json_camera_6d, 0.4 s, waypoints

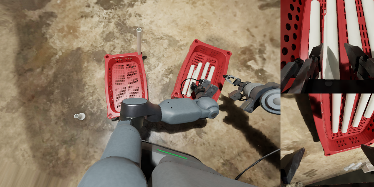R 528 -84 716, 8 -40 91, -90 -43 -11, 100. L 377 -67 828, 21 -45 87, 91 40 -1, 39. Camera 903, 0 -22 -97
{"right": {"position": [0.528, -0.084, 0.716], "rotation": [-0.437, 0.810, 0.392, -0.896, -0.432, -0.108], "gripper": 0.100}, "left": {"position": [0.377, -0.067, 0.828], "rotation": [0.347, -0.795, -0.498, 0.914, 0.405, -0.010], "gripper": 0.039}}

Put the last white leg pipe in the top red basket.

{"right": {"position": [0.528, -0.084, 0.716], "rotation": [-0.437, 0.809, 0.392, -0.895, -0.432, -0.107], "gripper": 0.101}, "left": {"position": [0.376, -0.073, 0.812], "rotation": [0.349, -0.792, -0.501, 0.913, 0.407, -0.009], "gripper": 0.040}}
